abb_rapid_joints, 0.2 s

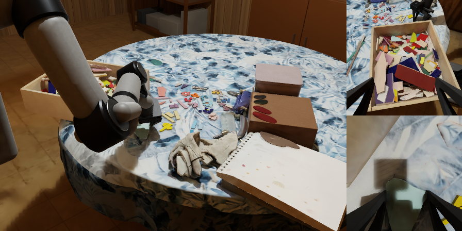R joints -12 43 -40 -120 1 58 -36, 403 -79 13, 19 38 -91, 90 -44 0, 57. L joints -47 101 -64 -104 52 -22 -60, 354 324 251, 26 -75 -61, -95 -32 -1, 89. Camera -146 -783 605, 59 61 -53, 72 -70 1
T_ROB_R: MoveAbsJ [-11.6,43.2,-40.1,-120.3,0.7,57.9,-35.5], vmax, fine, tool0;
T_ROB_R: g_MoveTo 57.2;
T_ROB_L: MoveAbsJ [-46.8,100.7,-64.1,-103.8,52.0,-21.8,-59.9], vmax, fine, tool0;
T_ROB_L: g_MoveTo 89.3;

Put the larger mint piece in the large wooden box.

T_ROB_R: MoveAbsJ [-12.2,44.0,-40.0,-121.5,1.2,59.3,-36.0], vmax, fine, tool0;
T_ROB_R: g_MoveTo 17.1;
T_ROB_L: g_MoveTo 89.2;
